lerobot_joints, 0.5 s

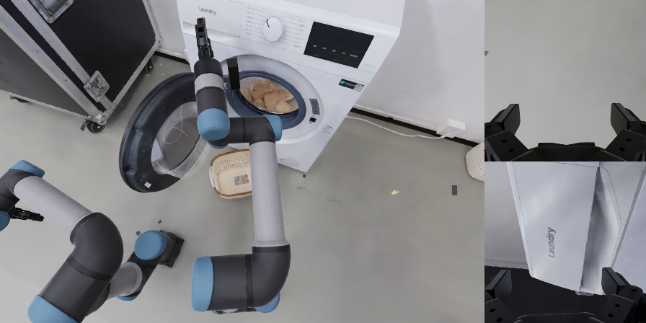R joints -156 -80 71 -178 -86 87, 567 173 785, 87 47 13, 14 0 -99, 84. L joints -98 -96 102 -96 -90 69, -76 708 308, -1 0 -100, 23 -97 0, 85. Camera 61 -133 1214, 39 15 -91, 36 -93 0
{"right_j1.pos": -155.7, "right_j2.pos": -79.9, "right_j3.pos": 70.7, "right_j4.pos": -177.8, "right_j5.pos": -86.0, "right_j6.pos": 86.6, "right_grip.pos": 99, "left_j1.pos": -97.5, "left_j2.pos": -96.3, "left_j3.pos": 102.1, "left_j4.pos": -95.8, "left_j5.pos": -89.7, "left_j6.pos": 68.9, "left_grip.pos": 100}

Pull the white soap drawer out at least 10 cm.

{"right_j1.pos": -157.6, "right_j2.pos": -73.9, "right_j3.pos": 62.5, "right_j4.pos": -175.8, "right_j5.pos": -84.1, "right_j6.pos": 86.8, "right_grip.pos": 99, "left_j1.pos": -97.5, "left_j2.pos": -96.3, "left_j3.pos": 102.1, "left_j4.pos": -95.8, "left_j5.pos": -89.7, "left_j6.pos": 68.9, "left_grip.pos": 100}
